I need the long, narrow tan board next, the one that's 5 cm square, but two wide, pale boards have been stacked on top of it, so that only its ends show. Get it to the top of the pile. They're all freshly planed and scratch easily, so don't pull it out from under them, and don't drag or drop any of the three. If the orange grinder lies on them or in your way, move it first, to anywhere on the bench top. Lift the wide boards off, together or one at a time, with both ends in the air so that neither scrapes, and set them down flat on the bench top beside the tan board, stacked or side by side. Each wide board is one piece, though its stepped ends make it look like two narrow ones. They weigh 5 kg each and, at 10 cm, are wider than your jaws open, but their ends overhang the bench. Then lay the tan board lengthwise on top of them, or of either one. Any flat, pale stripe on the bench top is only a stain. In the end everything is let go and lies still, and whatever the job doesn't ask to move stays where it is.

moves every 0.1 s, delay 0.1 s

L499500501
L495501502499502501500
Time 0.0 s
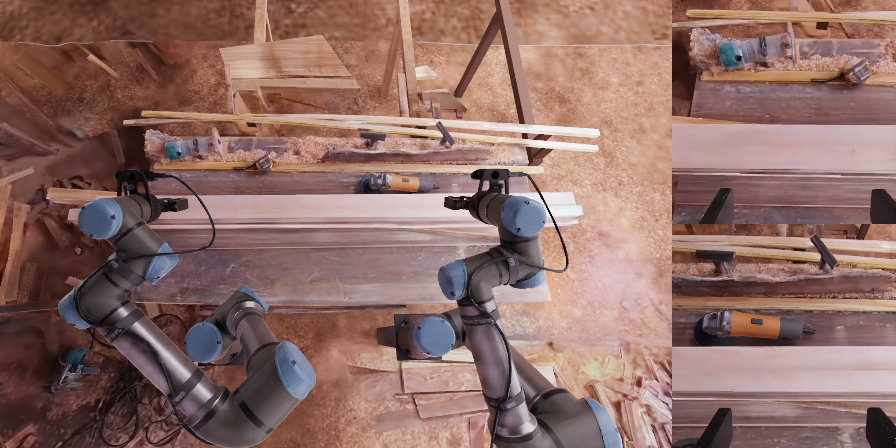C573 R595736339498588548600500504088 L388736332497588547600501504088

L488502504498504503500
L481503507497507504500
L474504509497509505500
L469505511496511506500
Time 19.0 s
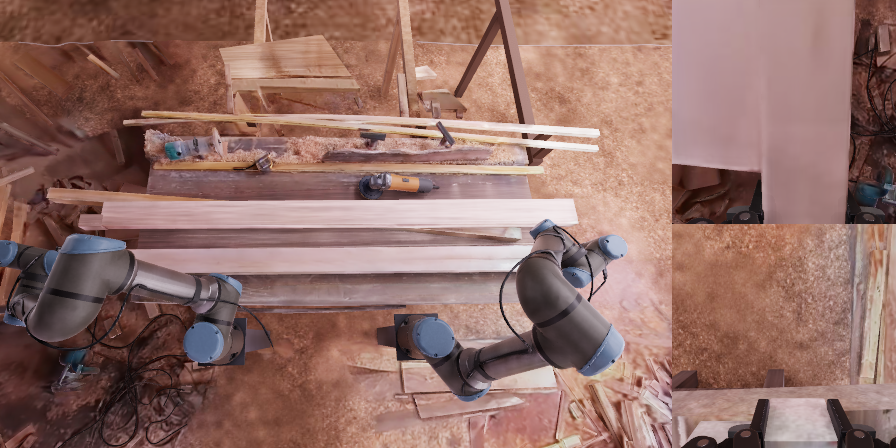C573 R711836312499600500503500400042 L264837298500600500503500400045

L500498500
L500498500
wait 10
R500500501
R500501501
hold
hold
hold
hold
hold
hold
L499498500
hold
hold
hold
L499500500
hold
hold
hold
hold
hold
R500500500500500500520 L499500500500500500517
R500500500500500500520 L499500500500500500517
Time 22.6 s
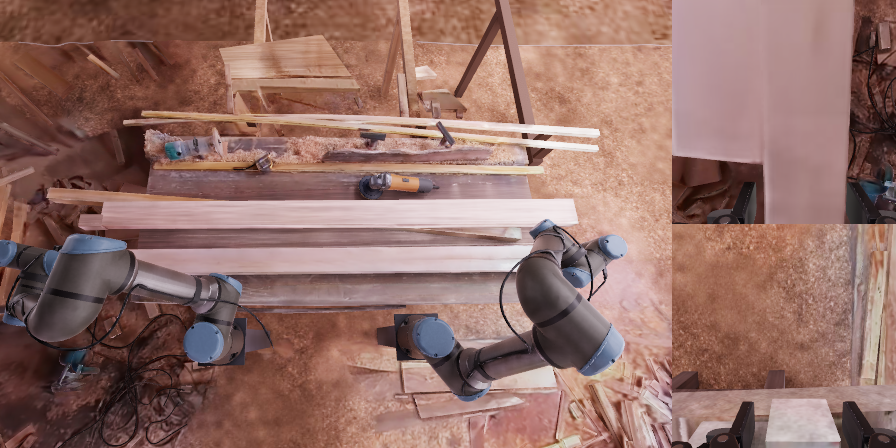C573 R711837313500600500503500400061 L264836298499600501503501400062

hold
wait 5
R503479500 L501479500
R505458500 L501458500
R507456501505500507500 L501455504
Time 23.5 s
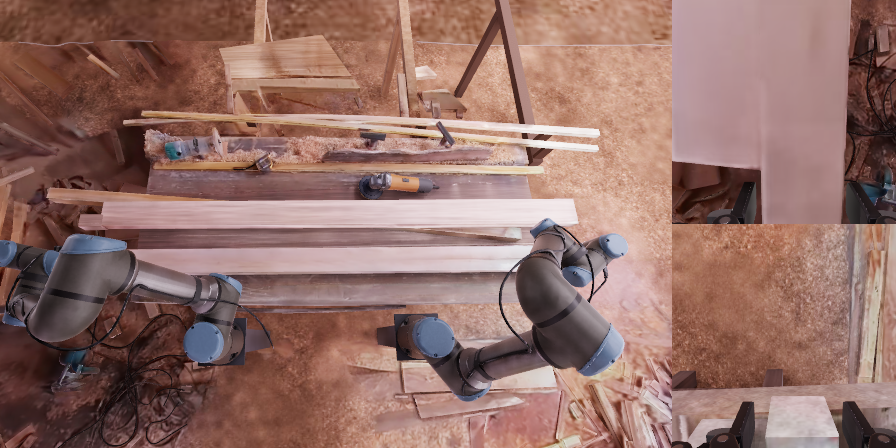C573 R711833312499600499503499400061 L265833298500600500503500400062

R507471501509500514500 L502471508
R507483501511500520508 L504482511500500501508
R506484501511499520508 L505481511500500501508
R506484501511499520511 L505481511500500501511
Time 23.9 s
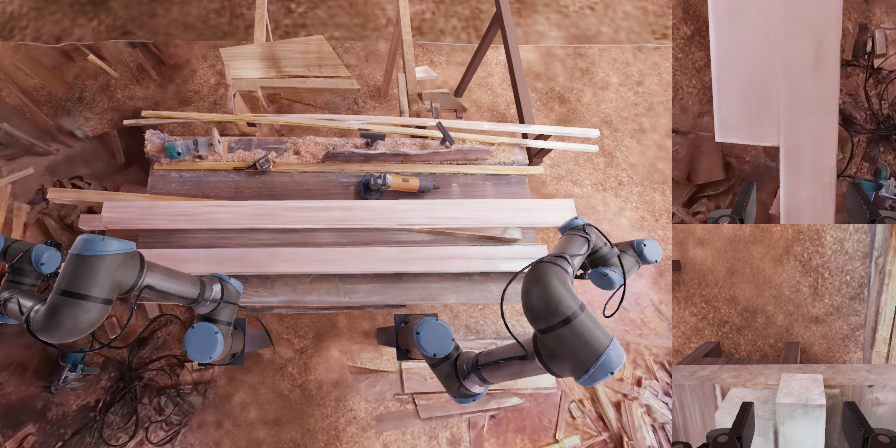C573 R714822313482598510503510401065 L266823300500600500503500400066

R506483502511499519500 L505481511
R506483502511499519507 L504481511500500500507
R506483502511499519500 L505481511
R506483501511500520507 L505481511500500500507
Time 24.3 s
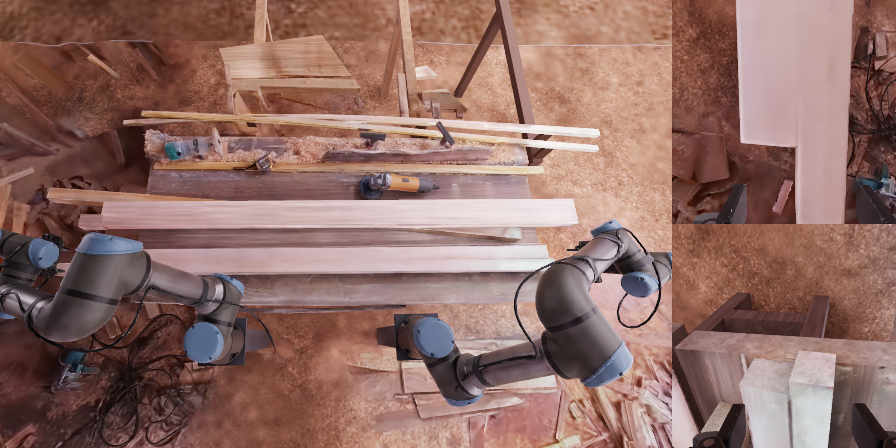C573 R716816313459588523500525403074 L268817304500600500504500400075

R506483502511500520500 L505481511
R507483501511500520507 L504481511500500501507
R507483501511499519500 L505481511
R507483501511499519508 L505481511500500501507
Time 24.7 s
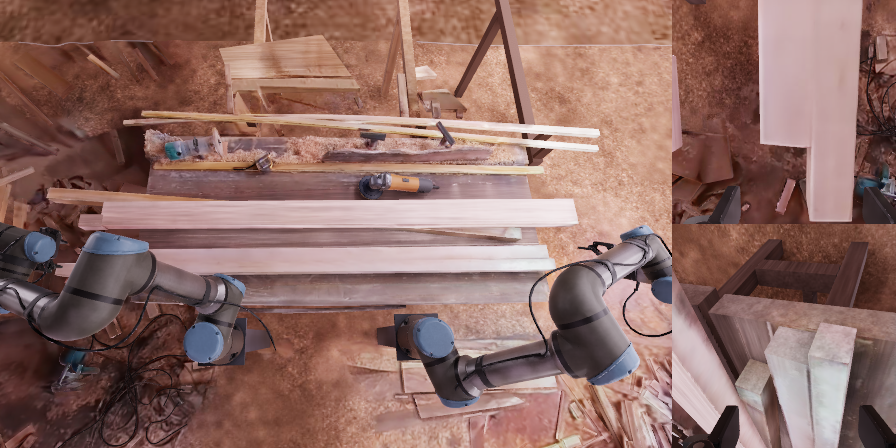C573 R718809314438571534492538408082 L270811308500600500504500400082

R506483502511499520500 L505481511
R505490501507500513500 L503487508
R502496501503500505500 L501493504
L500498501
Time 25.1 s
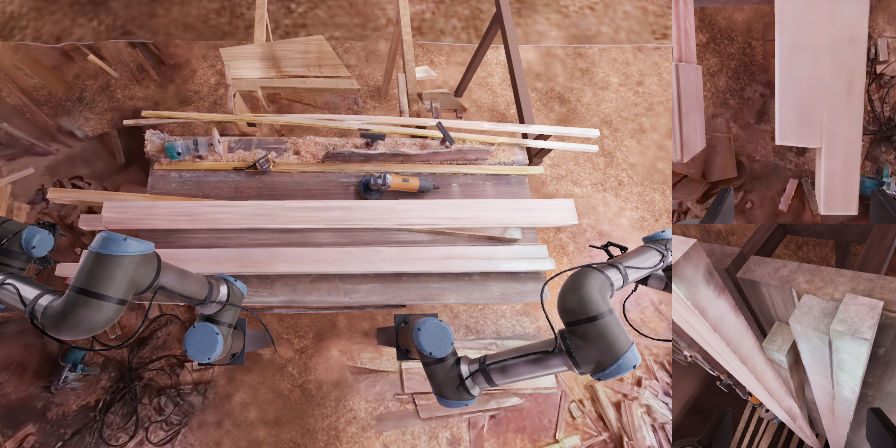C573 R720804314425552541484546413087 L271806311500600500504500400087

L500498501
L500498501
hold
hold
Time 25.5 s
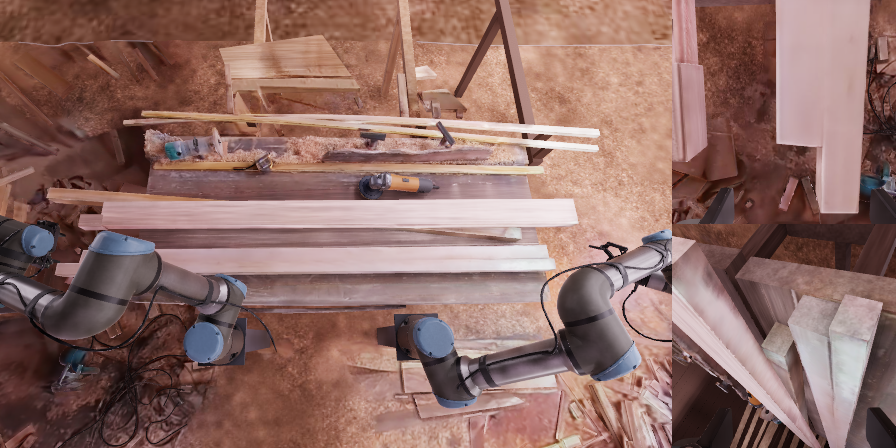C573 R720805314426553541484546413087 L271805311500600500504500400087

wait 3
L505505519
L518518561
L534531598
L536531591
L521518548
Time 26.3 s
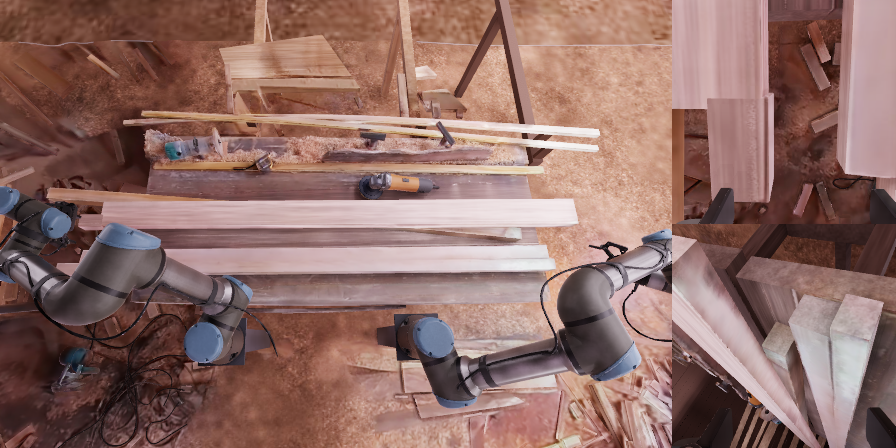C573 R720804314426553541484546413087 L279811334499600501504501400087

L506506512
L500502499
L500502499
L499502499
L499502499
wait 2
